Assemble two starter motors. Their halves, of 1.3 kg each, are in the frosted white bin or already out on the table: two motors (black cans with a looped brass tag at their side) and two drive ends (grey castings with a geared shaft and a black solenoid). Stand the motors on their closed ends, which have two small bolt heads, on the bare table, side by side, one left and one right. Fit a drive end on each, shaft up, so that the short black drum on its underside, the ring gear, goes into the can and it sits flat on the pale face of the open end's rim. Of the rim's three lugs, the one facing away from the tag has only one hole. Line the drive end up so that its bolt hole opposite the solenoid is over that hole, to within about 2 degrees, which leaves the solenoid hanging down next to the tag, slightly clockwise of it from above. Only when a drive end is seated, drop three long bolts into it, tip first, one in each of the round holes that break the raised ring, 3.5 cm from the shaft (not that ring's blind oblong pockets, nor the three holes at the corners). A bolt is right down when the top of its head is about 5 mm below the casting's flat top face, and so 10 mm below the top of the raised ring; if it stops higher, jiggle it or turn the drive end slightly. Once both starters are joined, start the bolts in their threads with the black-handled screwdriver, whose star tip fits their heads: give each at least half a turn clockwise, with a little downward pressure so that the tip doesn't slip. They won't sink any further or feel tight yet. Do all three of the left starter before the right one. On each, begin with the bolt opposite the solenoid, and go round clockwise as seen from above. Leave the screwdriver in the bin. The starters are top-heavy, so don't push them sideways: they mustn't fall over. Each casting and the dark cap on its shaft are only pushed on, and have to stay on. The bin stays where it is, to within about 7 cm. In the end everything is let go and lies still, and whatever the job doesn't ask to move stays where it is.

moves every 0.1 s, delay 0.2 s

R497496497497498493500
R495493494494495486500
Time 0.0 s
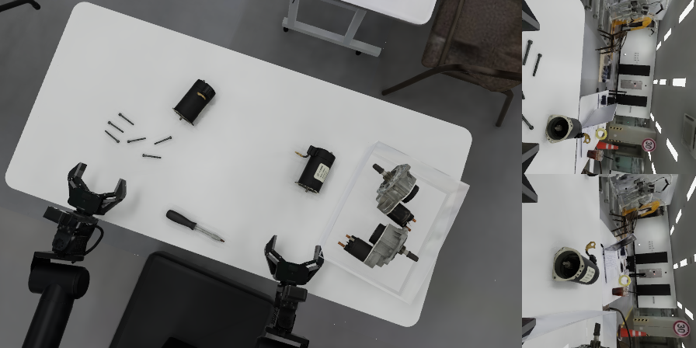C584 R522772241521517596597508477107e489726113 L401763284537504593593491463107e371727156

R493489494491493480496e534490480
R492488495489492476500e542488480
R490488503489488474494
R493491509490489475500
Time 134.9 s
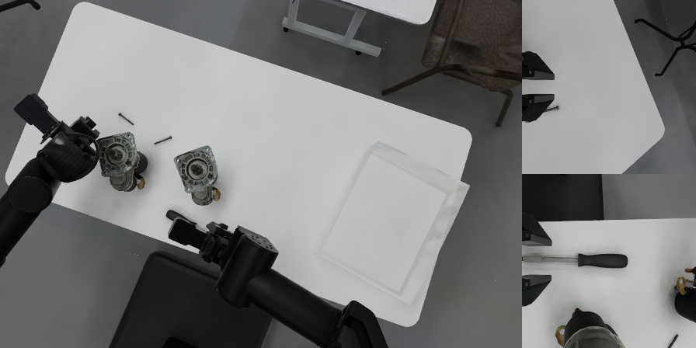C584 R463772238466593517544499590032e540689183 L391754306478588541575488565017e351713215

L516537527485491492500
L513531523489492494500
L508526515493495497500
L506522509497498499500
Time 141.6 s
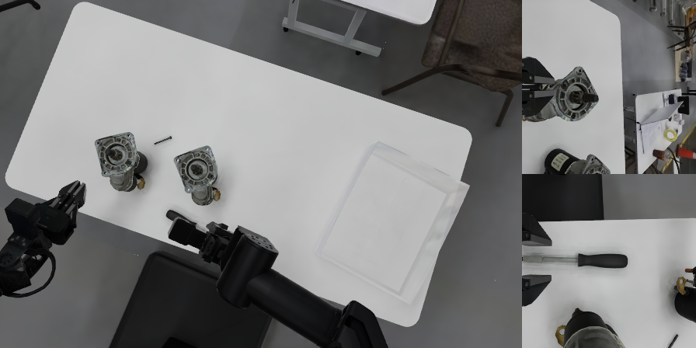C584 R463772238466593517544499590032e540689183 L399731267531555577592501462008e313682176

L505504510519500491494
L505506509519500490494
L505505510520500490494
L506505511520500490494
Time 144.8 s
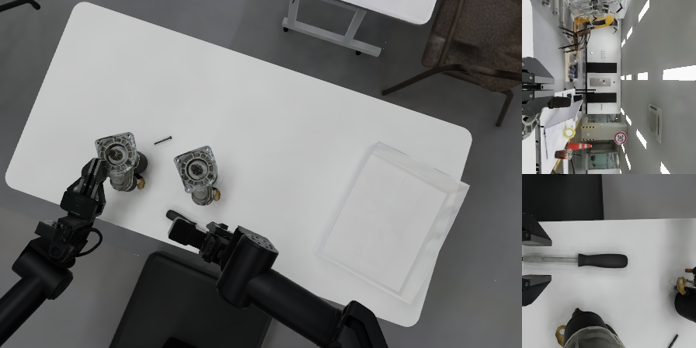C584 R463772238466593517544499590032e540689183 L404740282538483591592500462008e342718170

hold
hold
hold
L501500500501500500514
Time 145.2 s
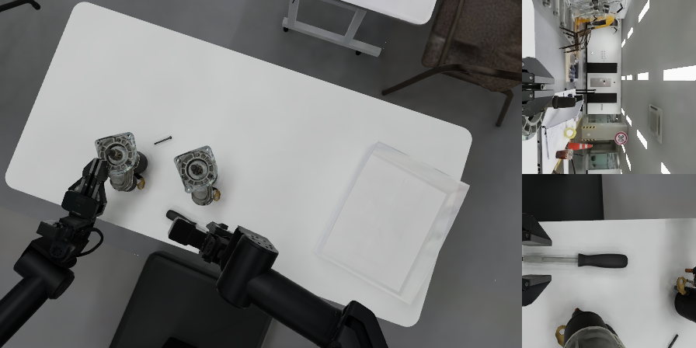C584 R463772238466593517544499590032e540689183 L404742282537483591592500462008e343719170

L501500500501500500511
L500500500500500500508
hold
hold
hold
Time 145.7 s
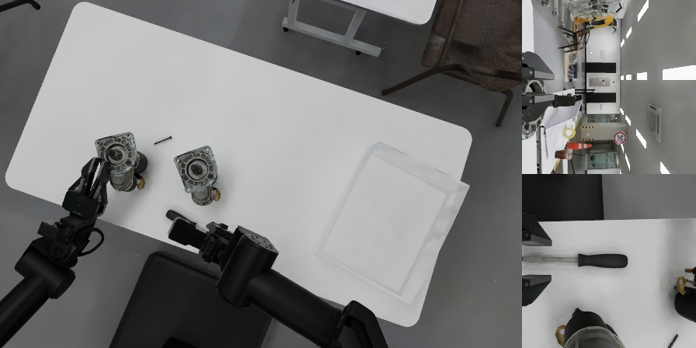C584 R463772238466593517544499590032e540689183 L405741282538482591592500462017e343719170

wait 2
L496492491
L493484483499500501500
L498469487493503506500
L504458495488506512500
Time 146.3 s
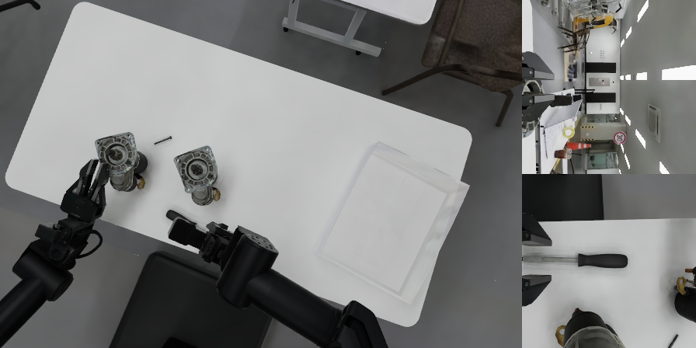C584 R463772238466593517544499590032e540689183 L404739280538482591592500462017e340716169

L519453509486509516500
L531461520483510519500
L538468529483511519500
L541476534484511520500e504487582
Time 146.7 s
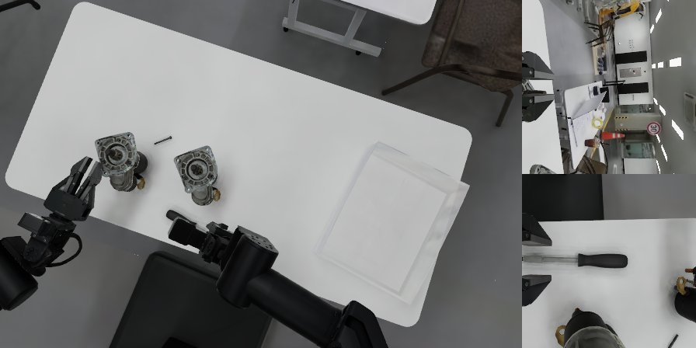C584 R463772238466593517544499590032e540689183 L408727281545511589588508454017e324701175

L539486537485511520500e521496584
L535490537488510517500
L523491528493506511500
L523502525490507512500
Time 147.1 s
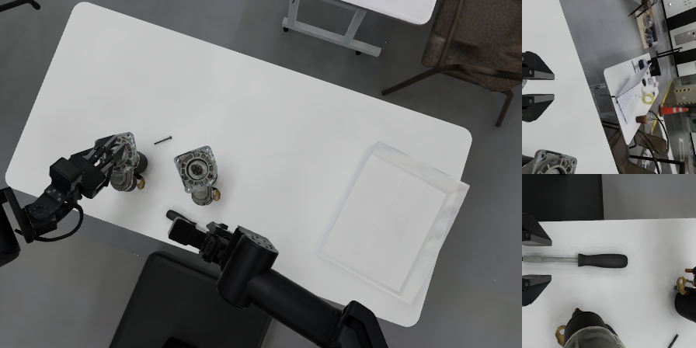C584 R463772238466593517544499590032e540689183 L422726291549549572577516438017e326695204

L524522522483509517500
L521529520482509519500
L518531516483509518500
L513539511482509519500
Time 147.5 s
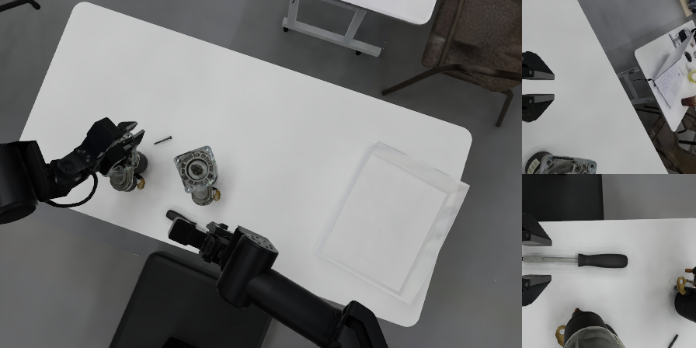C584 R463772238466593517544499590032e540689183 L429735299541574553565518426017e342696226

L510544508481510520500e551468542
L508548508481510520500e557465537
L504549511483509521500
L504545509486507518500
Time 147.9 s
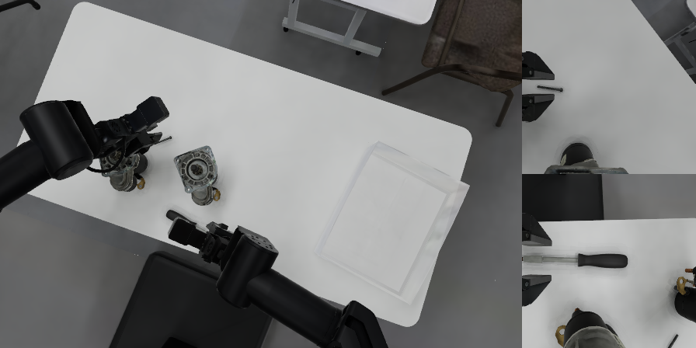C584 R463772238466593517544499590032e540689183 L433755301523595522549508413017e364688243

L503541508490506515500
L501534507495504509500
L500528503498502505500
L498515501
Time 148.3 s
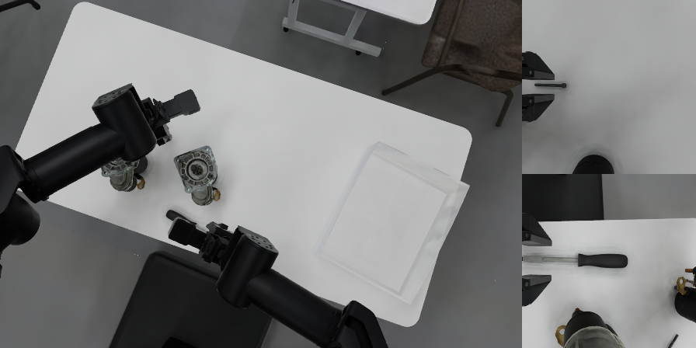C584 R463772238466593517544499590032e540689183 L435774304503600501539500408017e389682249

L500506499
hold
hold
hold
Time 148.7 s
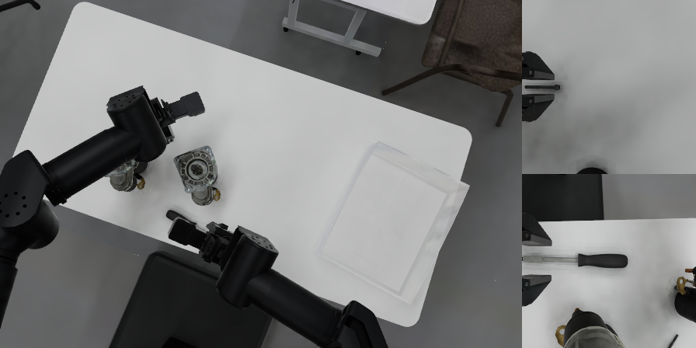C584 R463772238466593517544499590032e540689183 L435779304500600500538500408017e397684248

hold
L501508500
L502516500
L500520497
L500518497
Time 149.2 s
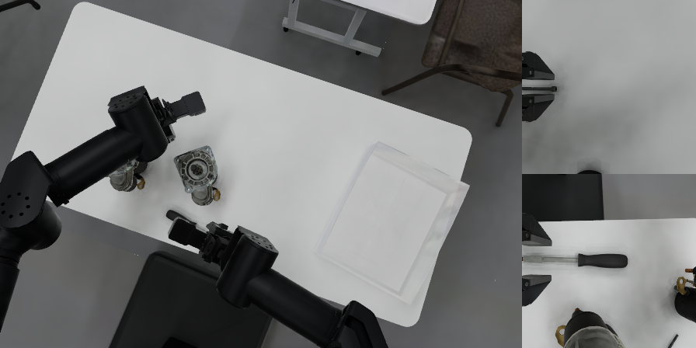C584 R463772238466593517544499590032e540689183 L435781305501600501538500407017e399685247

L499514499
L500511498
L499507498
L499505499
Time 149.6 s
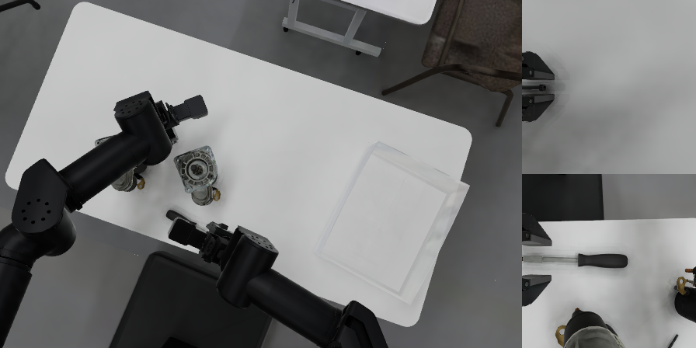C584 R463772238466593517544499590032e540689183 L436787305500600500538500407017e404688244

L499504500
L500504499
L500503498
hold
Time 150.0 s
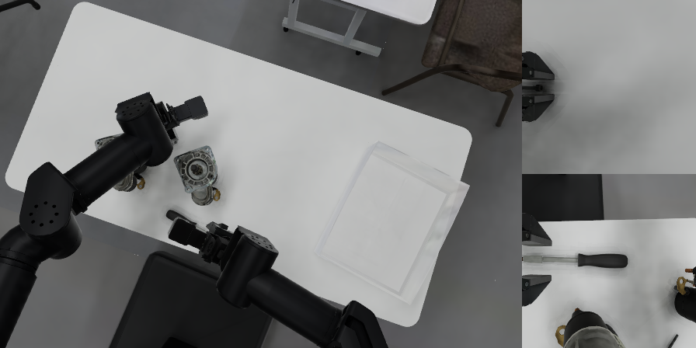C584 R463772238466593517544499590032e540689183 L435789305500600500538500408017e406689243

L500501499500501500484
L499500500500500500484
L498500500500500500492
L499500500500500500494
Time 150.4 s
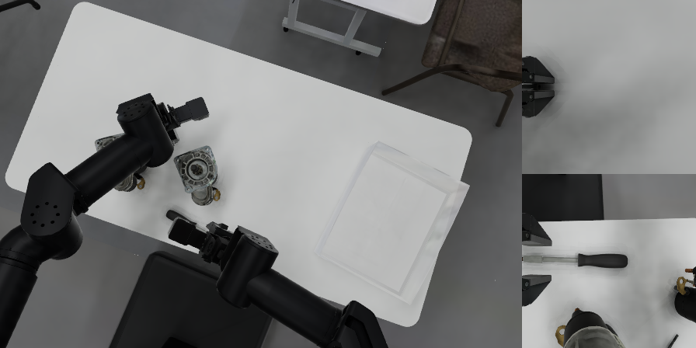C584 R463772238466593517544499590032e540689183 L436789304501600500537500407009e406689243

L499500500500500500494
L500500500500500500494
hold
hold
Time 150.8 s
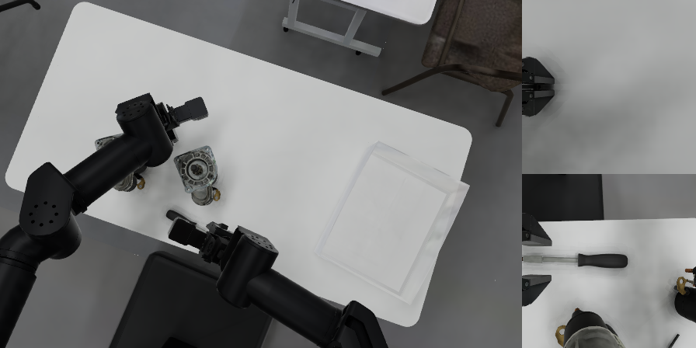C584 R463772238466593517544499590032e540689183 L435789304500600500537500407008e406689243

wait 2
L498484503
L495467505
L488453518
L483448524
L478448528
L476449529
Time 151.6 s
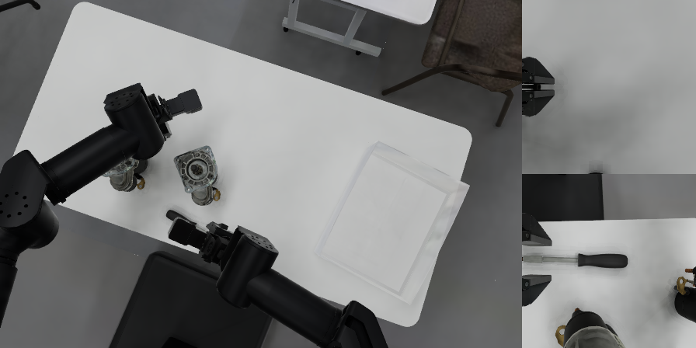C584 R463772238466593517544499590032e540689183 L432777307500600499537499407008e396682248

L477452528502501499494
L478453528503502497494
L479458524505505492494
L481463521506508487494
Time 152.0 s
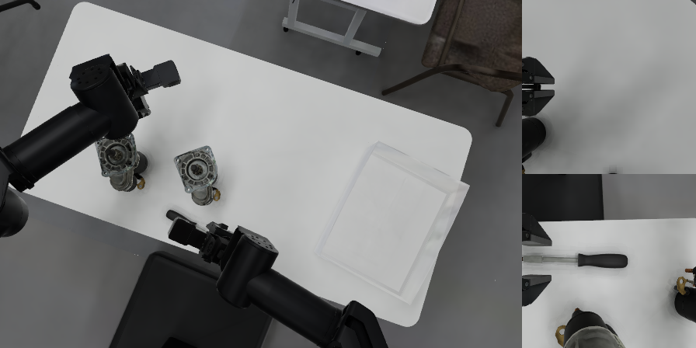C584 R463772238466593517544499590032e540689183 L423757317502600500536499407008e386672252

L481467515505509484494
L483469510505509483494
L482473503504509484494e450500486
L480476498503509484494e453503483
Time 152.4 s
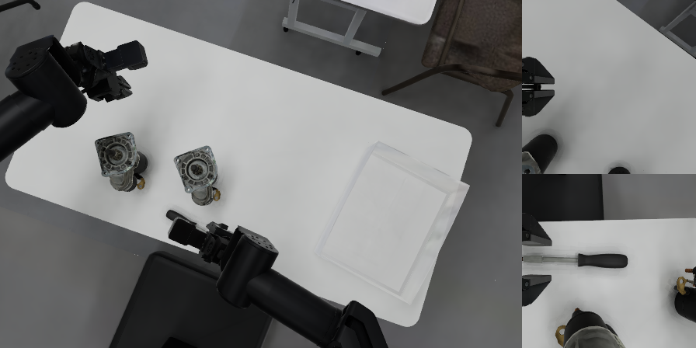C584 R463772238466593517544499590032e540689183 L416743324521598505524500403008e368666252

L481483490503509483494
L479487485502509484494
L480492479501509484494
L482495477501509484494
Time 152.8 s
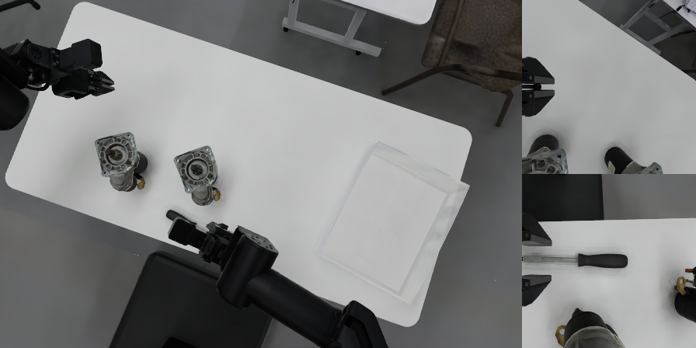C584 R463772238466593517544499590032e540689183 L410734322545589505510501400008e349666245

L482499474500509484494
L483501472499509484494
L481503470498509485494
L480503468497509485494
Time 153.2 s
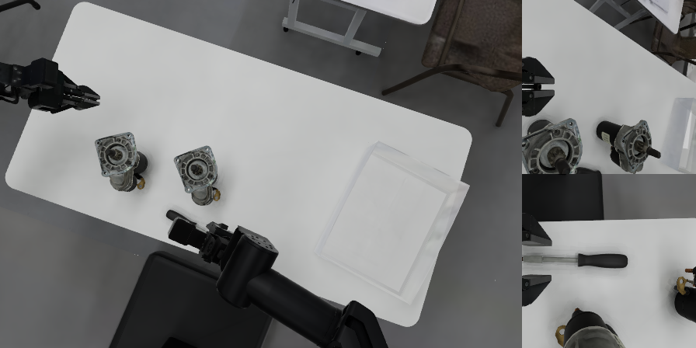C584 R463772238466593517544499590032e540689183 L404731312566575498495501400008e337668236

L481503471498507488494
L483505475498505491494
L490503486498502495494
L495503496
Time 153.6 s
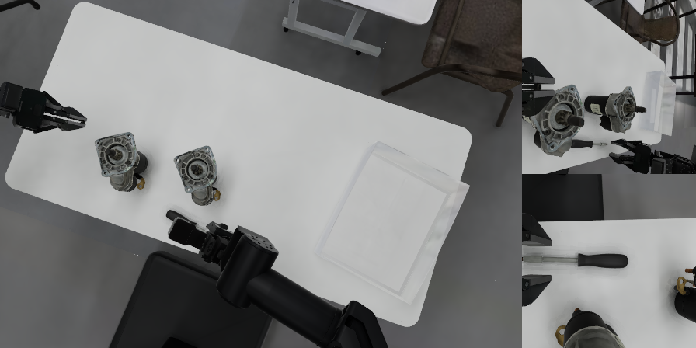C584 R463772238466593517544499590032e540689183 L398731300580559487483501402008e331670231

hold
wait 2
L508500499499500493494
L515499497498500485494
L517503495496501481494
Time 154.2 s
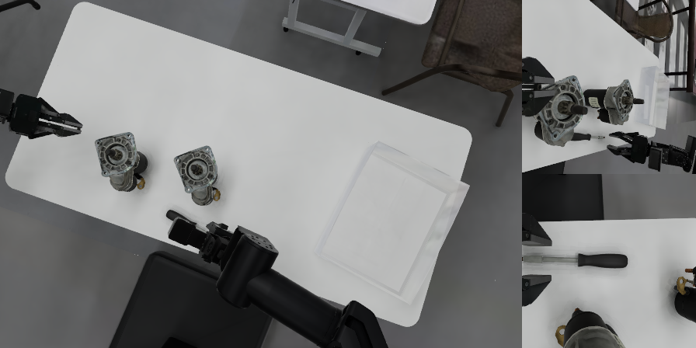C584 R463772238466593517544499590032e540689183 L397731298582555485482501402008e331672230

L517504495495501479494
L518505496495500478494
L518505495495500477494
L518505495496500481494
